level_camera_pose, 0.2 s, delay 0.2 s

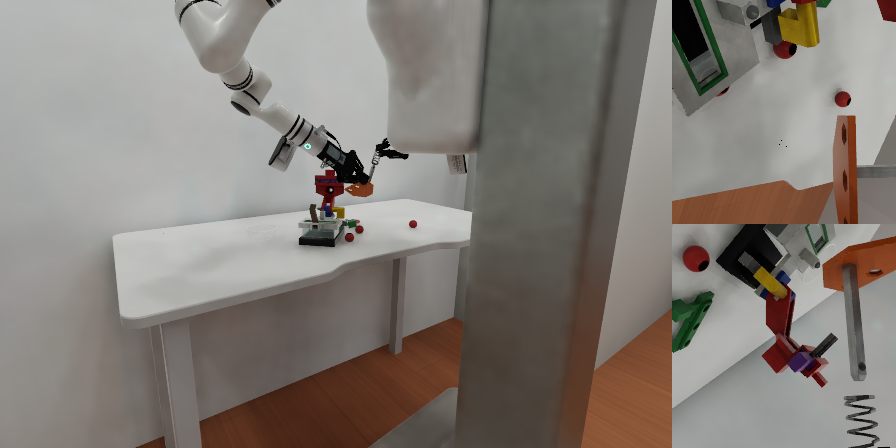R 127 33 989, -92 24 29, -38 -69 -62, 19. L 69 99 860, 77 57 29, 29 -72 63, 5. Camera 273, 0 24 97, 100 0 0
R532508497408524529462431438019 L517525465577557529529428563005

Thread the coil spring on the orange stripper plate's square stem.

R531509497408524530462431438007 L517525465577557529529428563000
